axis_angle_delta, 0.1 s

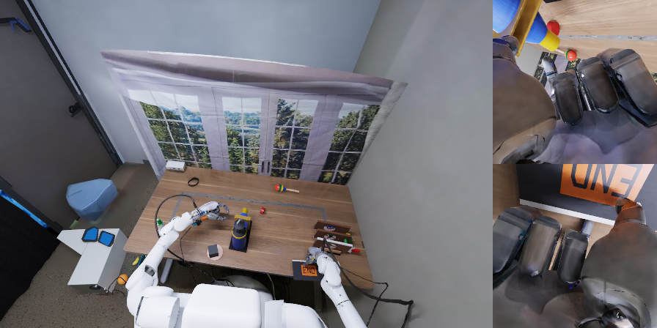R 350 -402 19, -27 16 -95, -82 48 31, 37, tips -48 -145 227, -43 -191 227, -17 -148 123, 4 -150 118, 19 -160 112. L 553 86 148, -11 -76 -64, 99 -14 -1, 34, tips -70 138 224, -69 182 224, -34 144 124, -13 145 122, 3 152 113. Camera -98 -29 1280, 69 1 -72, 5 -100 4

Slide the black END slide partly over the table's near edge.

right position: -0.8 0.0 0.0; rotation: -0.21 0.40 0.89 0.1; gripper: 3.9; thumb: 0.0 -0.1 0.0; index: 0.0 0.0 0.0; little: 0.0 0.0 0.0
left position: 0.0 0.0 0.0; rotation: -0.08 0.61 -0.79 0.1; gripper: 3.6; thumb: 0.0 0.0 0.0; index: 0.0 -0.1 0.0
